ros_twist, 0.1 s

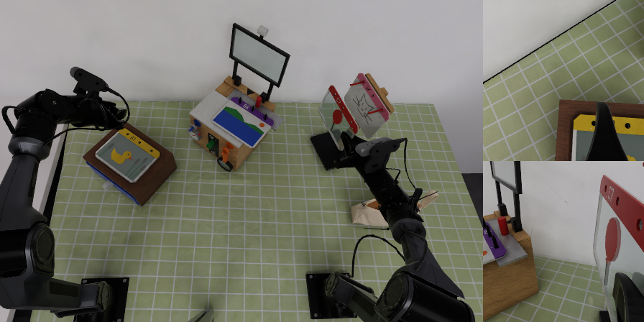R 369 -328 232, 94 28 -21, 29 -96 -1, 4. L 433 266 235, 61 -35 -71, -50 -87 0, 30. Camera -9 4 851, 44 -8 -90, -2 -100 7

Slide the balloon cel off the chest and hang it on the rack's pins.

right_twist: {linear: {x: 0.012, y: -0.030, z: 0.008}, angular: {x: -0.02, y: 0.01, z: -0.02}}
right_gripper: {position: 0.000}
left_twist: {linear: {x: 0.000, y: 0.000, z: 0.000}, angular: {x: 0.00, y: 0.00, z: 0.00}}
left_gripper: {position: 0.030}
